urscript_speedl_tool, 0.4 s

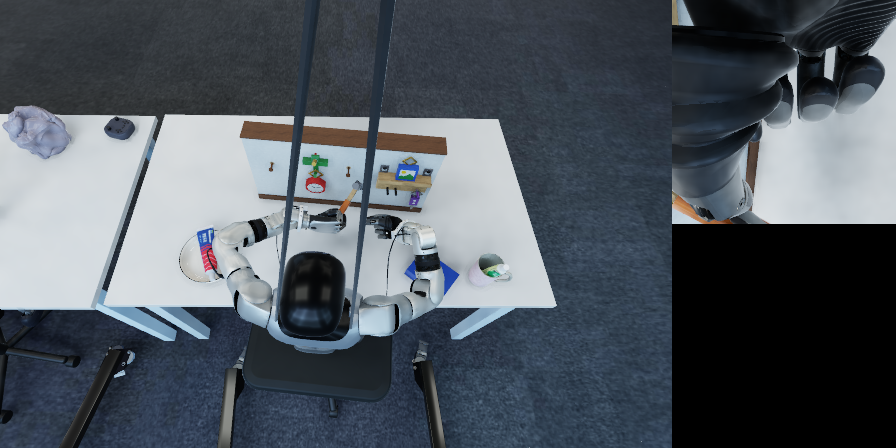R 114 899 506, -91 -11 39, 18 75 63, 37, tips -39 69 131, -37 119 130, -32 75 77, -47 78 73, -57 81 60. L 31 902 536, 51 40 76, 81 8 -58, 18, tips 15 81 129, 12 112 129, 14 81 76, 29 84 75, 42 84 66. Camera 1057, 2 88 48, 100 -2 0

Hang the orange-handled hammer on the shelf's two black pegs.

speedl(in_tool([0.011, 0.016, 0.056, 0.02, 0.01, 0.00]), a=5) # right
rq_move(137) # right
set_thumb([0.000, 0.000, 0.000]) # right
set_index([0.000, 0.000, 0.000]) # right
set_middle([0.000, 0.000, 0.000]) # right
set_ring([0.000, 0.000, 0.000]) # right
set_little([0.000, 0.000, 0.000]) # right
speedl(in_tool([0.000, 0.003, -0.002, -0.02, 0.00, 0.01]), a=5) # left
rq_move(255) # left
set_thumb([0.000, 0.000, 0.000]) # left
set_index([0.000, 0.000, 0.000]) # left
set_middle([0.000, 0.000, 0.000]) # left
set_ring([0.000, 0.000, 0.000]) # left
set_little([0.000, 0.000, 0.000]) # left
